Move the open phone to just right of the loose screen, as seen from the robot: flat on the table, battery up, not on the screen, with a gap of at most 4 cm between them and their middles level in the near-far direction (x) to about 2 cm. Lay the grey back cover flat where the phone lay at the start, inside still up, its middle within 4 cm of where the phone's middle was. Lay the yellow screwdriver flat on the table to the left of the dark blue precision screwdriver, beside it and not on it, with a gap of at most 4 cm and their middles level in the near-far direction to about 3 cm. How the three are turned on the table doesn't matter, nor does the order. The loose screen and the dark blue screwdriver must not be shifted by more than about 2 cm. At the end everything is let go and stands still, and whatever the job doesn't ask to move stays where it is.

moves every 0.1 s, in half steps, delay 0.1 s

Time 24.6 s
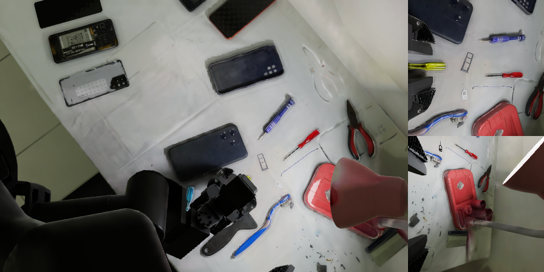C581 R555719216556555562573501432082e460653122 L523746262545581538565500424033e412681244

L504504504
hold
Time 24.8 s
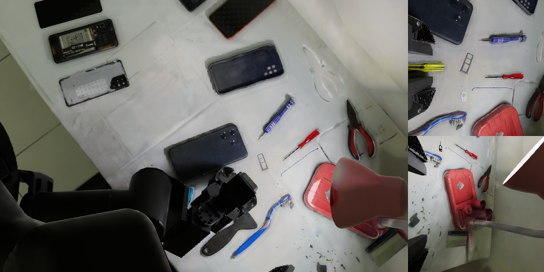C581 R555719216556555562573501432082e460653122 L523747263545581538565500424032e412682248

hold
hold
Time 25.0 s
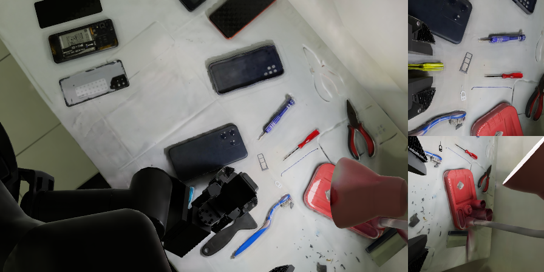C581 R555719216556555562573501432082e460653122 L523747263545581538565500424032e412682248

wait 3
L500500500500500500468
L500500500500500500468
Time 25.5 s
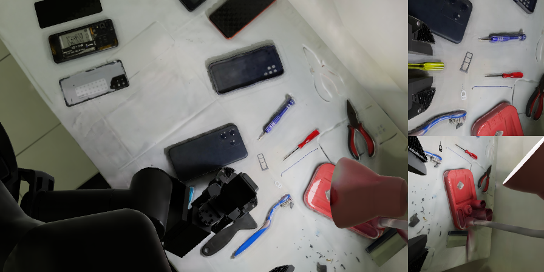C581 R555719216556555562573501432082e460653122 L523747263545581538565499424024e412682248

L500500500500500500477
L500500500500500500489
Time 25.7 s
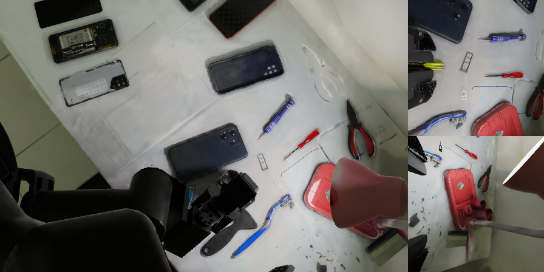C581 R555719216556555562573501432082e460653122 L523747263545581538565499424012e412682248

L500500500500500500489
L500500500500500500489
L500486500
L500472500
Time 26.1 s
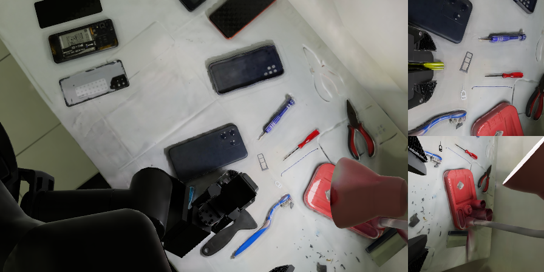C581 R555719216556555562573501432082e460653122 L523747263545581538565500424012e412682248

L510452525500498500490e513506531
L516440547500494500490e526510543
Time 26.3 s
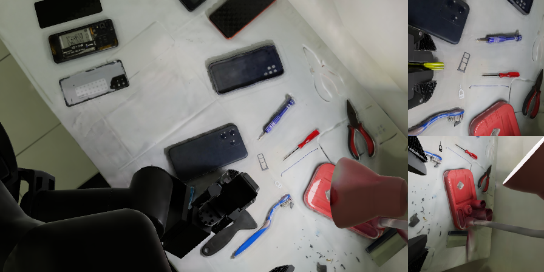C581 R555719216556555562573501432082e460653122 L523744263545581538565500424012e413683249

L538456595503492497490
L547482617501492499490
